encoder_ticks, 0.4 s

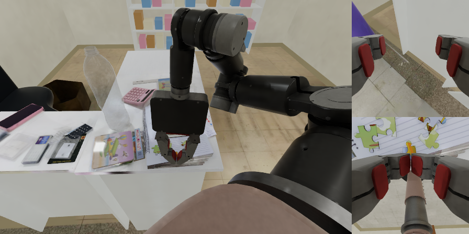R joints -27 78 -142 121 83 -124 -34, 282 -265 17, -6 9 -99, -76 -65 -1, 8. L joints -87 -91 110 -93 22 46 -29, 607 413 -226, 74 0 -68, -1 -100 -2, 105. Torso joints 147. Base. Head -44 45. Camera 59 -54 532, 52 -48 -70, -68 -73 0
1741,2933,434,3426,2994,637,1658,8,1057,1014,3298,993,2300,2575,1722,105,147,0,0,2048,1547,2559

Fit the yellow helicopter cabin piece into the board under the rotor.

1741,2933,432,3430,2996,637,1660,8,1057,1014,3298,993,2300,2575,1722,106,147,0,0,2048,1547,2559
